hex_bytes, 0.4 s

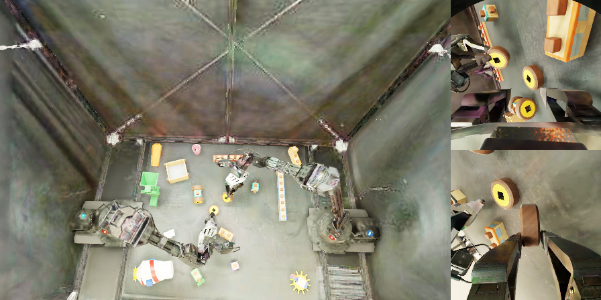R 39 1177 350, -36 77 -52, 54 63 56, 19. L -45 1188 245, 19 53 82, -29 83 -47, 44. Camera 1244, 1 90 44, 100 -2 0

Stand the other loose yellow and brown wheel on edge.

98C8807B4A68856951FFF80080080080080080024A
